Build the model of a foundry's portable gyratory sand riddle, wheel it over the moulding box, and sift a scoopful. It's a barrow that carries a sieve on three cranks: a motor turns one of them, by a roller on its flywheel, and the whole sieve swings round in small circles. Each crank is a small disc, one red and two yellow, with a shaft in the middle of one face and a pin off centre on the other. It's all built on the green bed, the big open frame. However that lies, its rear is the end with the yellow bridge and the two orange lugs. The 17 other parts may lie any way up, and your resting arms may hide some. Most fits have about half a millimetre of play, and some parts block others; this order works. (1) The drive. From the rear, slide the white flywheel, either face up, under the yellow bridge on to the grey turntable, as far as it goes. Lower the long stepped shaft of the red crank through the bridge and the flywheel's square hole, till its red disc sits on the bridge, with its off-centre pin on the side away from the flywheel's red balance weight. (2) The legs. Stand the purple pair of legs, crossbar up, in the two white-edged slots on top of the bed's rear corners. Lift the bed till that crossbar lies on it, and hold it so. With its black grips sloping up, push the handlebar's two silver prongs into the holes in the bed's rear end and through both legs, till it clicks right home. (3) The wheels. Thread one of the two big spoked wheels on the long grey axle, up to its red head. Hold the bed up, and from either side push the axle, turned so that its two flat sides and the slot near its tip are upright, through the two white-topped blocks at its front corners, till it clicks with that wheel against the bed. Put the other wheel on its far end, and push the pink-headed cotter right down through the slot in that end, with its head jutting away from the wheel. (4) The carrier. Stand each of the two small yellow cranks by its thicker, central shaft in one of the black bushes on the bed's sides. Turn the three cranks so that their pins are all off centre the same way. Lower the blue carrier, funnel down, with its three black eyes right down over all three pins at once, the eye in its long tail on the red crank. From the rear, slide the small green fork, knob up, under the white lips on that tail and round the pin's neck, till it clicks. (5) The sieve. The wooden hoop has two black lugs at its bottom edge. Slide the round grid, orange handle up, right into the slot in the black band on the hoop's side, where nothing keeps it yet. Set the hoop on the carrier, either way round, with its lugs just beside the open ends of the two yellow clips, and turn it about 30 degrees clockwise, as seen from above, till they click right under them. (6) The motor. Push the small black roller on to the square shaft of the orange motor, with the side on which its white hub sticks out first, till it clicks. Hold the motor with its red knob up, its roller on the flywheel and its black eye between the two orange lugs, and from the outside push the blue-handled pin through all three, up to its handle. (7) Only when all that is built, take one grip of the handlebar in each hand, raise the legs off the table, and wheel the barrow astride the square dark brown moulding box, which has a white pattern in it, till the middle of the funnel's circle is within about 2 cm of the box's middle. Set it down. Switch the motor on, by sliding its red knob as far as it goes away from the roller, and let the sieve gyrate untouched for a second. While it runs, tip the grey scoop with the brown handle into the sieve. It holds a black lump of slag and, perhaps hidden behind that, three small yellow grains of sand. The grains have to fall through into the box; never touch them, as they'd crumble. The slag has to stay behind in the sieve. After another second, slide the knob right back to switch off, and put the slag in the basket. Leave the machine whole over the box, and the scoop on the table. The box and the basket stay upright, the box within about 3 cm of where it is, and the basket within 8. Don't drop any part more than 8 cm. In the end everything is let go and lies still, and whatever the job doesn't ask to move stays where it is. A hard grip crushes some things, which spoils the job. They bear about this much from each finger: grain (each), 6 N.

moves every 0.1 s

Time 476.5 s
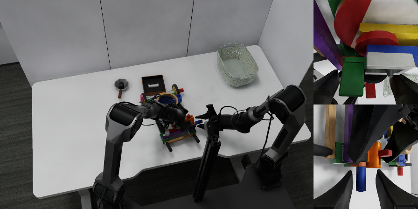C555 R542792435432561542476428566032 L534794436566571525463502593071

R526480484 L477473491
R522487486 L483473496
R514496490 L495473502503499496500
R507501492493506499500 L501469504503500496500
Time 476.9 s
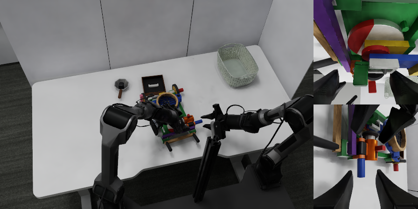C555 R547788432432561541476429566032 L528792434564573523464502593071

R504501492487512501500 L503463502504502497500
R503500491483516502500 L501463499506506499493
R501498493482519503500 L499467497509510501493
R500497494482520504500 L497471494511514503493
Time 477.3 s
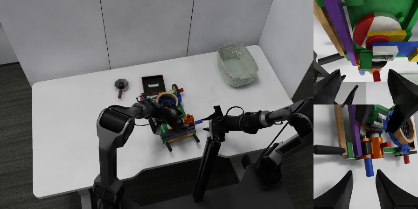C555 R547789429438568540488441580032 L526787431563575521472497596065

R500497494482520504500 L494474491512517505500
R501497494482519504500 L493477489513519506495
R500497494482519504500 L492480487514520507500
R500497494482519504500 L491482486514520507494
